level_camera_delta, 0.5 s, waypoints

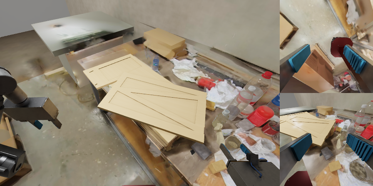R 380 540 210, -1 38 92, 100 2 0, 74. L -390 517 296, 2 100 3, 100 -2 3, 74. Base. Head 0 47. Camera 818, 0 72 69, 100 -1 0

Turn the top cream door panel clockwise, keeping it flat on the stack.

R500500500500500500500 L500500500500500500500 B523511520
